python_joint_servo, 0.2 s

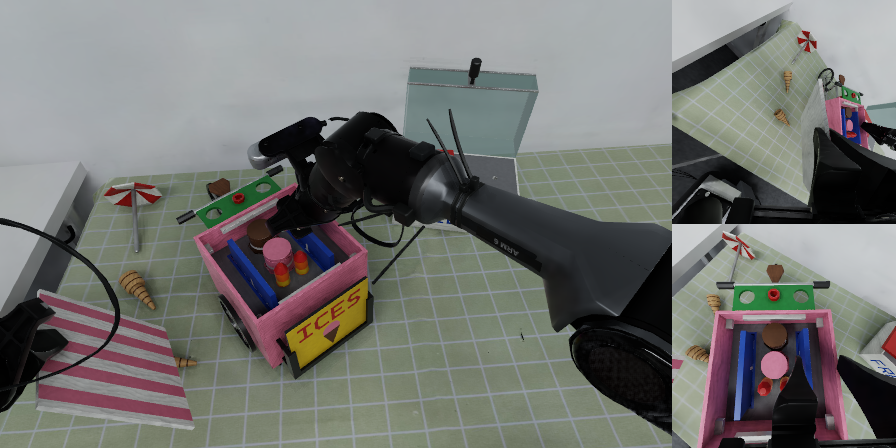R joints 44 123 -110 -9 48 11, 424 65 164, 43 32 -84, 59 -80 0, 49. L joints 15 38 -34 -17 49 -29, 206 305 225, 69 -3 -72, 51 -68 53, 5. Camera 17 9 606, 66 3 -75, 0 -100 -5
right.servo_j([0.772, 2.139, -1.916, -0.154, 0.846, 0.187])
right.gripper.move(0.049)
left.servo_j([0.268, 0.661, -0.596, -0.288, 0.848, -0.500])
left.gripper.move(0.005)

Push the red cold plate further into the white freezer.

right.servo_j([0.716, 2.143, -1.961, -0.214, 0.852, 0.211])
right.gripper.move(0.070)
left.gripper.move(0.000)
